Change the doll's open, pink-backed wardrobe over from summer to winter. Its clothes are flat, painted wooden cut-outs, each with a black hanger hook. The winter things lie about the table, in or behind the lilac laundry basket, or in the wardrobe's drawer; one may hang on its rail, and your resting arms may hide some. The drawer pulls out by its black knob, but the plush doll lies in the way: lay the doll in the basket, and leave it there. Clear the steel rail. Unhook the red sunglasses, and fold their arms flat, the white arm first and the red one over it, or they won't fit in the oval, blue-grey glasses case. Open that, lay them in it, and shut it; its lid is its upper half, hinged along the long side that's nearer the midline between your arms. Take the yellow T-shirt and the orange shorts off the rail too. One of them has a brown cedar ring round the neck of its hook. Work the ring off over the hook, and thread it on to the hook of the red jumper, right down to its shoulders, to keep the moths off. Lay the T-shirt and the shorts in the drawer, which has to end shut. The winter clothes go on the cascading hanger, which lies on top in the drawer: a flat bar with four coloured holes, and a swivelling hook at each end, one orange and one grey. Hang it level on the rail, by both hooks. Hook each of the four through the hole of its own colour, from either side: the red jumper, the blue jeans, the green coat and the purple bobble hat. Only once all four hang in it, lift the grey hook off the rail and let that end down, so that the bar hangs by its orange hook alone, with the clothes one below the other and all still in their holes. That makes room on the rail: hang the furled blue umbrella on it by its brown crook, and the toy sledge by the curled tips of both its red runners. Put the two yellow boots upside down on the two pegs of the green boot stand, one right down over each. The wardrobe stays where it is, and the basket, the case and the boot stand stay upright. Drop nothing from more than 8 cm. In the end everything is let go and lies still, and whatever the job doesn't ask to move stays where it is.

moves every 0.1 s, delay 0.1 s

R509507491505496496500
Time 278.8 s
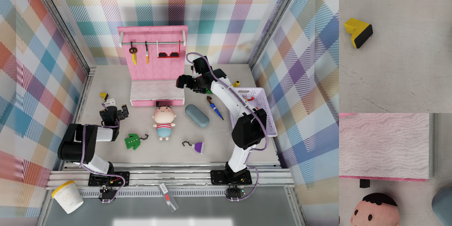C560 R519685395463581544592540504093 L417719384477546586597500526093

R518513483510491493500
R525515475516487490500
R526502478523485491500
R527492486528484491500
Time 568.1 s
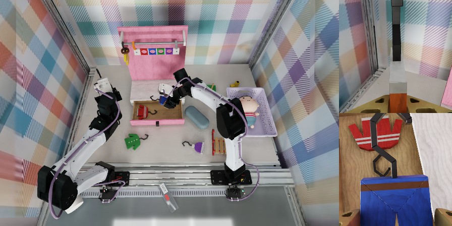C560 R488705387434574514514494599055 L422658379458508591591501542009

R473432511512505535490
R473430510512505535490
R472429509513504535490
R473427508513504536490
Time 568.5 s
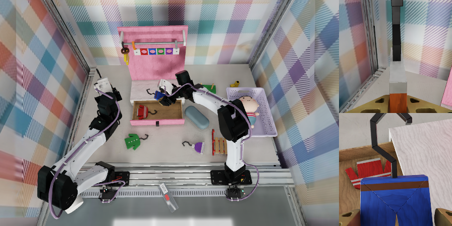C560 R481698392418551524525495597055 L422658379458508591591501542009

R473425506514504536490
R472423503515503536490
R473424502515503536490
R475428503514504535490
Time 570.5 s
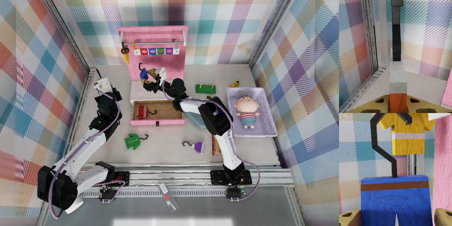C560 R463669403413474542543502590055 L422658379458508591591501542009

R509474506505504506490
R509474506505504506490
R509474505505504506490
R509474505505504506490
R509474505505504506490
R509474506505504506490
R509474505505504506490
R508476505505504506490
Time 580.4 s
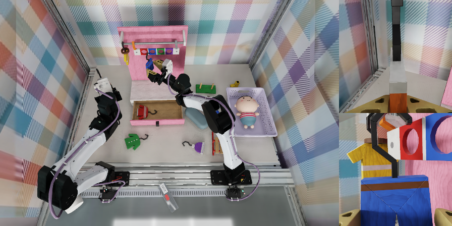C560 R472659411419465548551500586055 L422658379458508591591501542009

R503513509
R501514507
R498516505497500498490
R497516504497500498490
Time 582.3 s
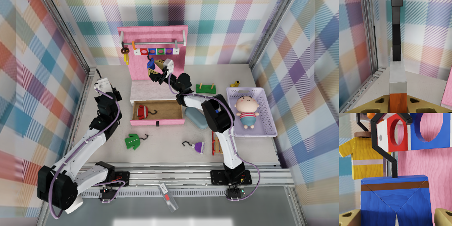C560 R473661414420466549552500585055 L422658379458508591591501542009

R510506516500503500490
R508506512
R506506510
R505504509500501500490
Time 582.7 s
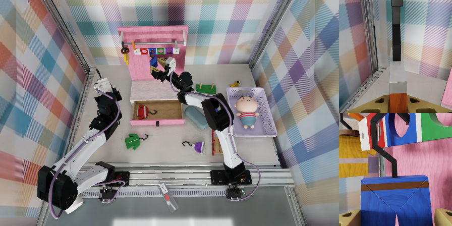C560 R476662419422465552555500584055 L422658379458508591591501542009

R506503509
R505503506
R503505504499501499490
R502506502
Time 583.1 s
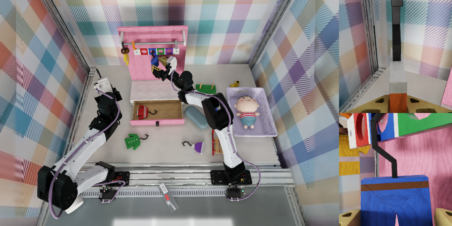C560 R477663421423465553556500583055 L422658379458508591591501542009

R500508499498500499490
R499510497497499499490
R499510496497499498490
R499510496497499498490
R499510496497499498490
R499510496497499498490
R499510496497499498490
R499507497
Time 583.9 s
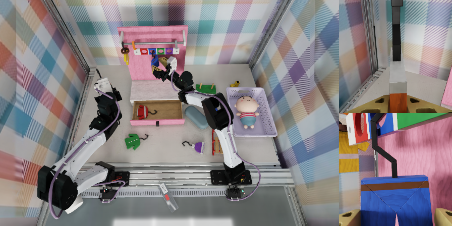C560 R477665421422466553556501583055 L422658379458508591591501542009

R499501497
R499500498
R499499498
R499500497
R499500497
R499500497
R499500498
R499500498
R499500498
R499500498
R499500498
R499500498
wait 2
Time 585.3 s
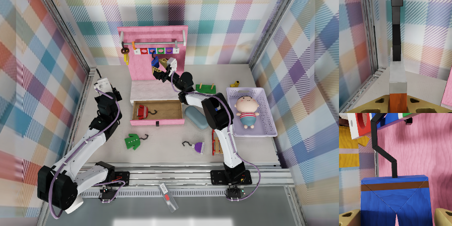C560 R478666421422467553556501583055 L422658379458508591591501542009

hold
hold
hold
R500500500500500500514 L514507497497503497492
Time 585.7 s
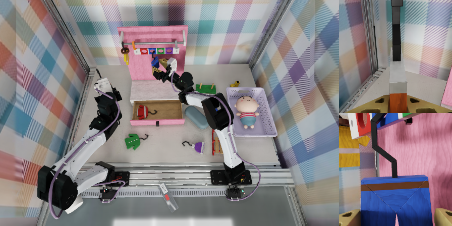C560 R478666421422467553556501583055 L422658379458508591591501542009

R500499500500500500507 L527514495494506495492
R499499500500500500506 L538520492491508492492
R499496500 L529516493493506493492
R500493500 L527515493492504493492
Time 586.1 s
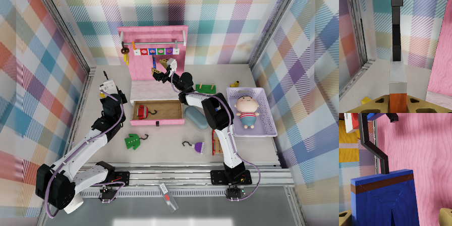C560 R477668421422469554556502583062 L432663377468516593595499533010

R501492500 L528517493491504492492
R501492500 L536519492490506491492
R500492499 L528515492492504493492
R502493498502500501500 L526517492492504493492
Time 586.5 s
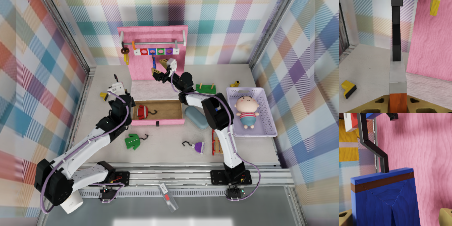C560 R477668421422469554556502583062 L441667375476524594596495526010

R503493497 L529518491491504492492
R505493497501501501500 L537519491490506491492
R504489496 L529515493492505493492
R509487493501501501500 L528516492492506493492
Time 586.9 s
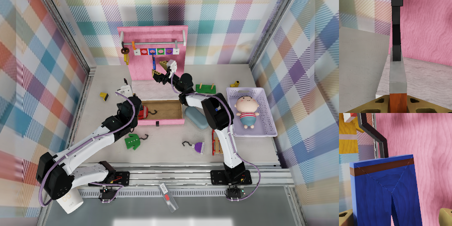C560 R478672420421472555556504583062 L453673373485535593598490519010

R515486489501502501500 L532517491491507492492
R519487487500502500500 L541519490490509491492
R517485491 L533515492492507492492
R524484490501503500500 L532516492491506492492
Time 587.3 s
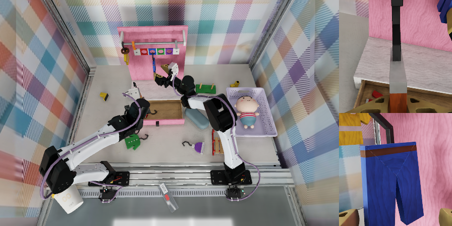C560 R480673416421476556556506582062 L462678371494541591598485513010

R532486486500504499500 L534516491491507491492
R538487481498505497500 L542518490490509491492
R530482486501504499500 L533515491492507493492
R530479486502504498500 L532515492491507493492
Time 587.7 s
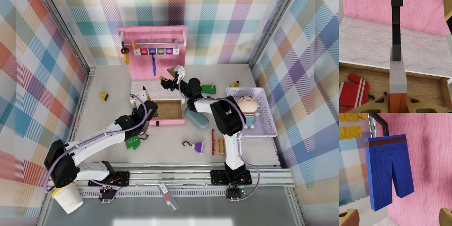C560 R491673410422483561560509579062 L473684368506550587597478506010

R531482484502504496500 L533514493490507492492
R537486479500505494500 L539516493489509491492
R527483487503503496500 L530513493491507493492
R527483486503503496500 L525512495490507493492
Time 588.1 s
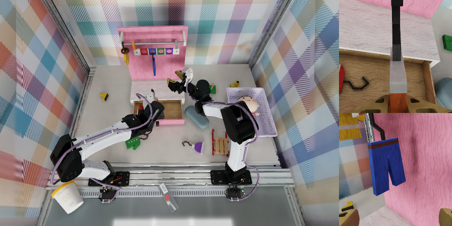C560 R500671405424488564563510577062 L481688367514556582596472502010

R528487484502503495500 L523510498489508493492
R535491479499504493500 L525511500487509492492
R526487486502503495500 L518510499489507495492
R526485486502502495500 L514511501488507496492
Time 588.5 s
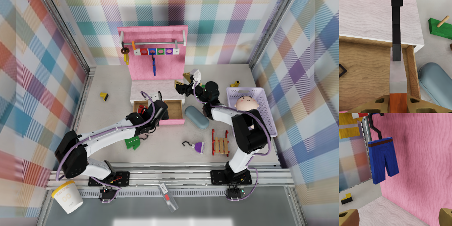C560 R509669399426493567567509574062 L489691367525562575594465497010

R527491484501502494500 L513511502487507496492
R535495479498503492500 L515512504485509495492
R525491486501502494500 L512510501488507496492
R524490485501502494500 L511511499487508496492
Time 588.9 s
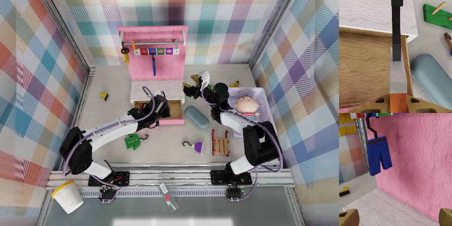C560 R519666393429498570570508571062 L492694368533568566592460495010

R526494483499502493500 L512511500486509496492
R534497478497503492500 L513512503484510496492
R525493485500502494500 L510510501488508497492
R524494484499501494500 L510511499487509497492
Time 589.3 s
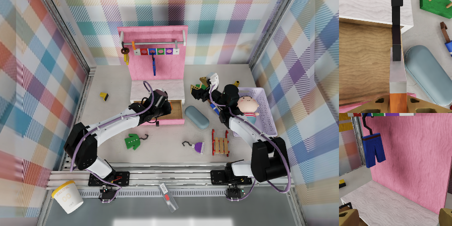C560 R528663387432503573573506568062 L495696371540573556589455495010

R525499483497501493500 L511511498486510497492
R534499478496502492500 L512511503485511497492
R524496483499500493500 L509510500488510498492
R520497483499499493500 L508510497488510498492
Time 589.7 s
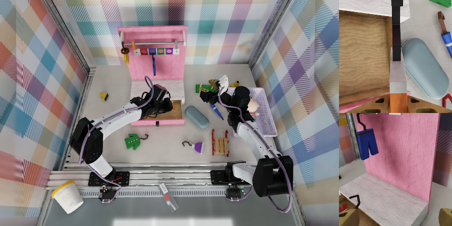C560 R540660380436509576577503564062 L498699373547577543586450495010

R517501486497499494500 L507510496488510498492
R520498486497500494500 L508509498489510498492
R518492486500500495500 L506509498490509499492
R513490489501499495500 L505509496491508499492
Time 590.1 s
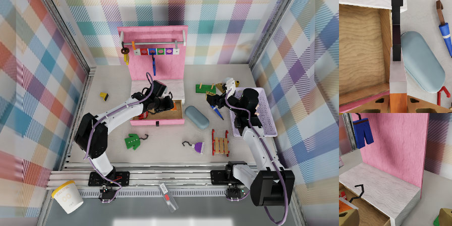C560 R546663375438516577578504563062 L500701374552579533584447495010

R510488492502498496500 L505507495492507499492
R506487495503498496500 L504506496494506500492
R503483498505498497500 L504507497492507500492
R500480500507498498500 L505508499491507499492
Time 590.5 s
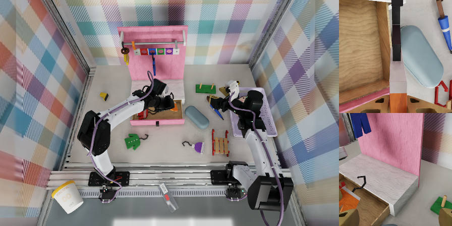C560 R549665373438521576578505562062 L501701374554579528583445494010

R500478502507498498500 L505509500489508498492
R501477503508498498500 L505511498488509498492
R501478503508498498500 L506511496488509498492
R501478503508498498500 L504509494490508499492
